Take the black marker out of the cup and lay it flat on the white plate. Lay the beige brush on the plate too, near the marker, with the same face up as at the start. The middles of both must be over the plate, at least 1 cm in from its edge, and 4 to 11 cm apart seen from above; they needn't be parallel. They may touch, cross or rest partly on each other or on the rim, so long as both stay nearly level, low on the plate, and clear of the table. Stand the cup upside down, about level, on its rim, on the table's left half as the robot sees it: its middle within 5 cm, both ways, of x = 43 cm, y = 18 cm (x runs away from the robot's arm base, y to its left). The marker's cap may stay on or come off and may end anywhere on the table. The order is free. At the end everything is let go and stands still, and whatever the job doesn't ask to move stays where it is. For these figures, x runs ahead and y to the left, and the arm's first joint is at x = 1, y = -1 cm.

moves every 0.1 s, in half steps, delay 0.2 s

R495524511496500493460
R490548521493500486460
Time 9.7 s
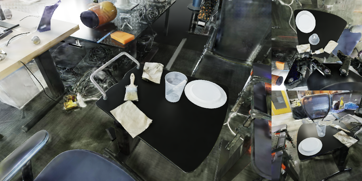C543 R548553367491599508459504409088e663449333

R485570532488500479460
R479580541486500476460
R474584547485500474463
R472582548484500472473
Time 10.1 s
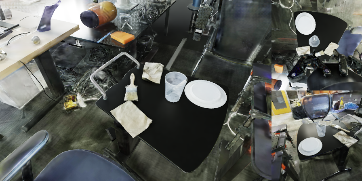C543 R548560369496600506458504409061e657449335

R472580548485500471483
R473578545485498471492
R473576545487498473500
R474576547487498473500
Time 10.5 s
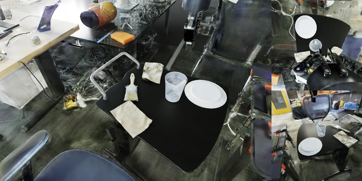C543 R546574375510599498457502410029e640452344

R475576548487498473500
R476578550487498473500
R474578551487498473500
R476580550487498473500
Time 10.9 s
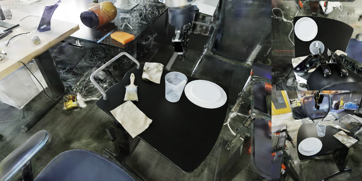C543 R543586379522597490457501410029e625458352

R479556541491498480500
R485552534492496484500
R492546527493496486500
R497542524494496487500
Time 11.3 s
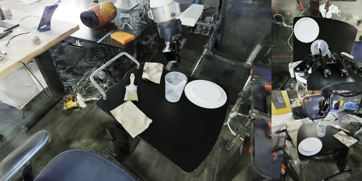C543 R541597384532594485456500410029e613466359

R498528523498496489500
R502526518497496492500
R506520515498498494500
R509518513498498494500
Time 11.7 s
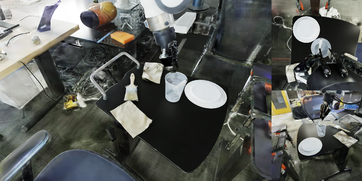C543 R540603385535592482457499410029e608471362

R511516512
R508516512
R508516512
R506516513
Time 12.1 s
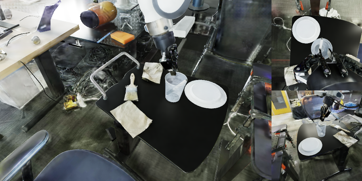C543 R542606385537591481456499410029e607473363

R506514513
R502510513
R500506514
R500504514
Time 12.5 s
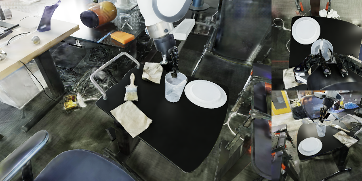C543 R543608384538590481456499410029e606474363

R498504516
R498502516
R498502516
R498504516
R498504516
R498504516
R498502516
R498502516
R499502513
R498502511
R498502511
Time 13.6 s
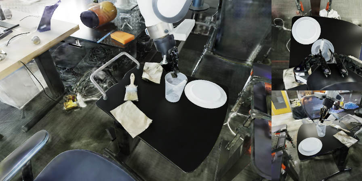C543 R543608385538590481457500410029e606474364

R498502508
R500502507
R499502506
R499502506
R499502506
R499502506
R499502506
R499500506
hold
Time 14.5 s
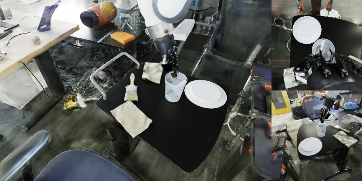C543 R543609386538591482457500410029e606474364

hold
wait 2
R509524496
R520548491500504500500
R527566487
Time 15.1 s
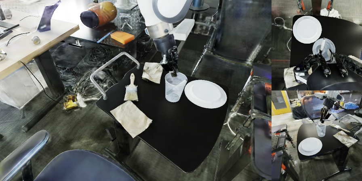C543 R543609386538591482457500409029e606475364

R535572484
R532562483
R528548484
R521526488
